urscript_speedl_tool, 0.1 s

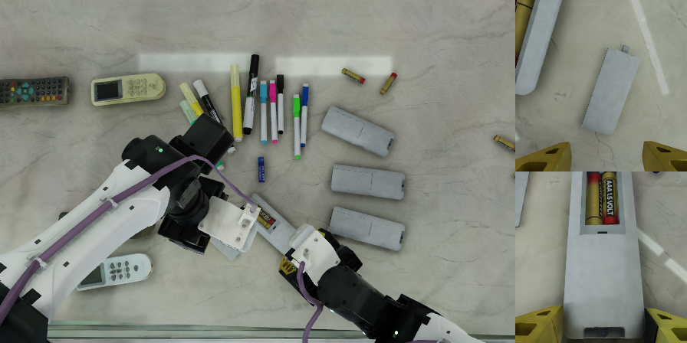R 57 833 34, -53 67 52, 69 -1 72, 44. L -89 798 69, 19 95 -23, -37 -15 -92, 40. Camera 847, -1 98 20, 100 1 0

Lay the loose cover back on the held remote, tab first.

speedl(in_tool([0.000, 0.000, 0.000, 0.00, 0.00, 0.00]), a=5) # right
rq_move(159) # right
speedl(in_tool([-0.011, 0.011, 0.024, 0.00, 0.10, 0.45]), a=5) # left
rq_move(145) # left
